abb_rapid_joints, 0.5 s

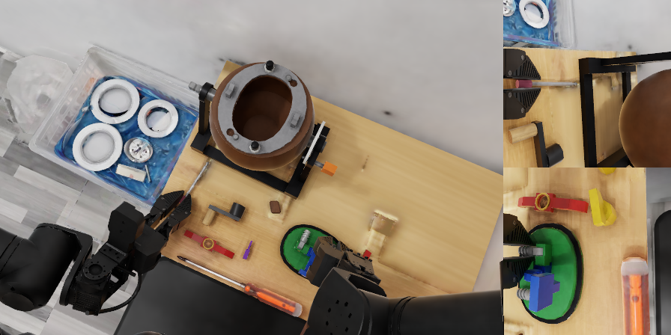R joints -134 -15 159 -150 3 34 30, 315 -129 28, 35 -1 -94, 0 100 0, 14. L joints 121 101 50 -149 57 -15 71, 274 177 19, 75 -8 -66, -11 -99 0, 10. Camera 211 -4 884, 21 9 -97, 42 -91 0
T_ROB_R: MoveAbsJ [-133.9,-14.9,158.5,-149.5,2.5,33.8,30.1], vmax, fine, tool0;
T_ROB_R: g_MoveTo 13.9;
T_ROB_L: MoveAbsJ [121.1,101.5,50.0,-148.7,57.1,-14.7,71.3], vmax, fine, tool0;
T_ROB_L: g_MoveTo 10.2;

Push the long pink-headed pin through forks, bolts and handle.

T_ROB_R: g_MoveTo 0.0;
T_ROB_L: MoveAbsJ [115.4,94.0,52.1,-152.6,55.4,-5.9,56.9], vmax, fine, tool0;
T_ROB_L: g_MoveTo 0.0;
